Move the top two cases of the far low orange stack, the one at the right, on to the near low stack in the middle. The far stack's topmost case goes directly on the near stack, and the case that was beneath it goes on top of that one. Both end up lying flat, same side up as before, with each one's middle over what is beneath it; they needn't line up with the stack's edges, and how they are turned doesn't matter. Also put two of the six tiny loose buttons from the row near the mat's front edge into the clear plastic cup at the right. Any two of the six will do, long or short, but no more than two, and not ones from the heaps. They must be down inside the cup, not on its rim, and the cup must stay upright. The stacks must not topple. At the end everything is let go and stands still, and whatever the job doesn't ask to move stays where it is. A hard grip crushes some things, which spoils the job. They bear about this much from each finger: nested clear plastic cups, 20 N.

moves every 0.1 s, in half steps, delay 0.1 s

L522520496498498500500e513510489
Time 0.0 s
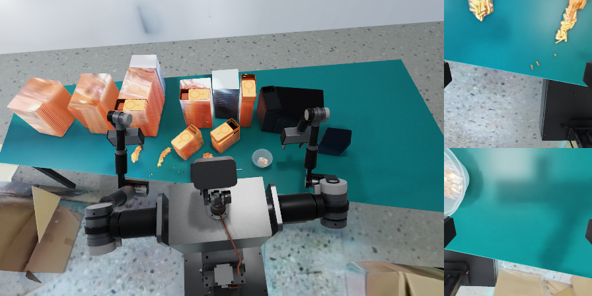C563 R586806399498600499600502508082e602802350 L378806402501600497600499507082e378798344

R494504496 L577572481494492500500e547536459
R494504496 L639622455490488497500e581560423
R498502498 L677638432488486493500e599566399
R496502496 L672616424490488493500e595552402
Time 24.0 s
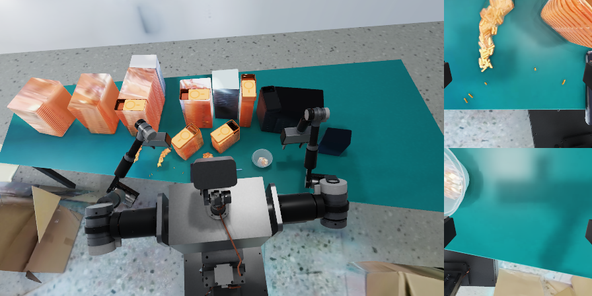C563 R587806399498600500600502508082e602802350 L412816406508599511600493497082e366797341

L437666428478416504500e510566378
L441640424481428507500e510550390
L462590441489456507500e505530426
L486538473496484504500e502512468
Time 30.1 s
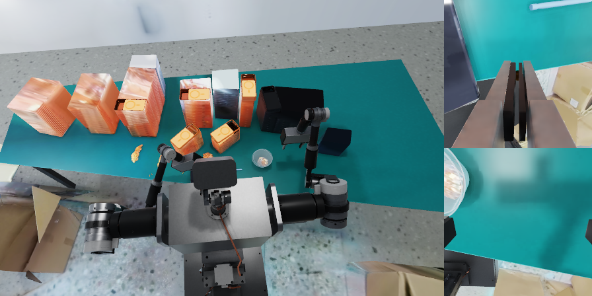C563 R587806399498600500600502508082e602802350 L471831380557582495582443494002e405814312

L645478546537546490499e531472574
L662478541543552491499e536464583
L672478536547556493499e540456587
L668484530550558495500e544448587
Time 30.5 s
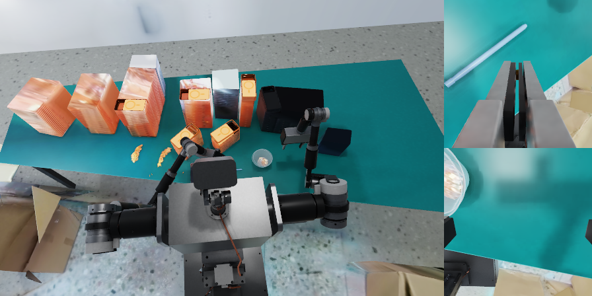C563 R587806399498600500600502508082e602802350 L503827389561579497568445451001e411808326

L659490523552558498499e542444583
L641496518552554500500e541440577
L621502516552548502499e538440567
L597508517548542505499e534444556
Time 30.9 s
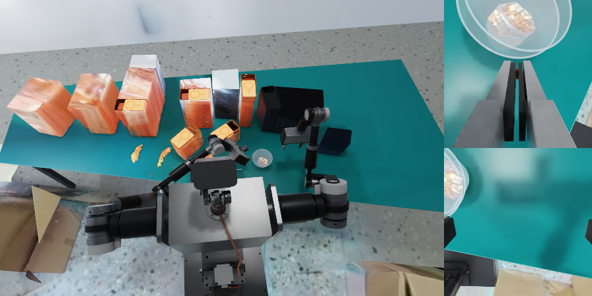C563 R587806399498600500600502508082e602802350 L535826394563578502537471412001e420797343

L573510515540536507500e531450546
L551506516530526504500e524460534
L527504510518514503499e513476519
L510502505506506502499e506490506
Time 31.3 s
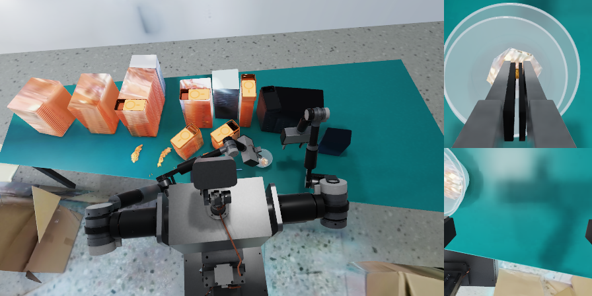C563 R587806399498600500600502508082e602802350 L549828397562578508516497401001e425788351

hold
hold
hold
hold
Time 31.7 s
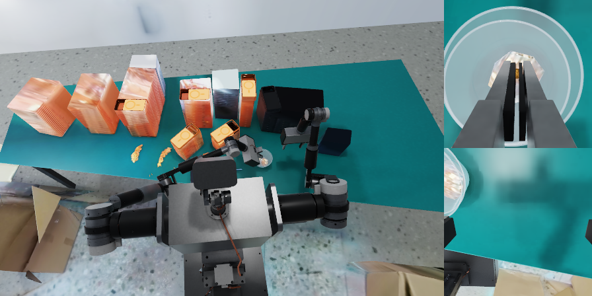C563 R587806399498600500600502508082e602802350 L550828397561579508514498401002e426787352

L508526501e502502498
L520576503e510500495
L518590503e513500493
L508546501e506500496
L502510498
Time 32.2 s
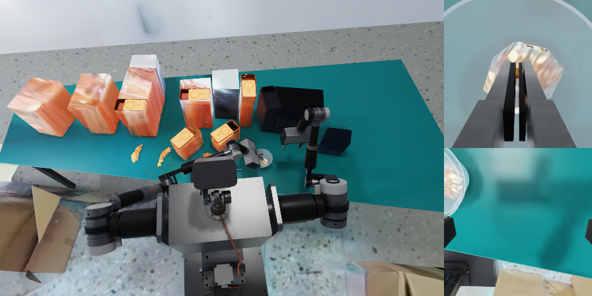C563 R587806399498600500600502508082e602802350 L553840399561579508515499401002e428786352

hold
hold
hold
L500500500500500500514
L498500500500500500511
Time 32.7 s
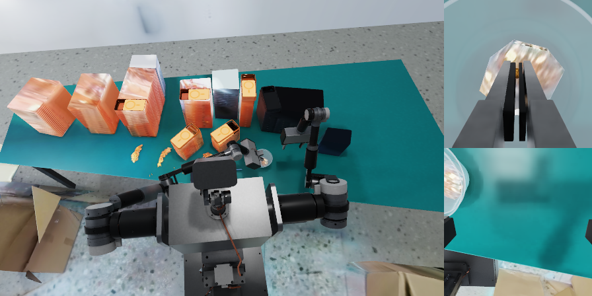C563 R587806399498600500600502508082e602802350 L553841399561579508514499401006e428786352

hold
hold
hold
hold
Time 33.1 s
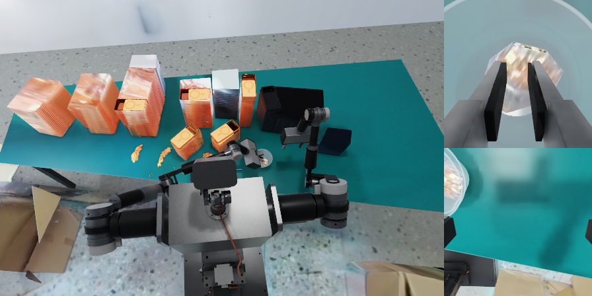C563 R587806399498600500600502508082e602802350 L553840399561579508514499401013e428785353

L493484512500498502500e497490512
L473440536498496506500e489462543
L454392559495494512500e479430573
L443362566497494514500e476406585
L446366554499496514500e477408575
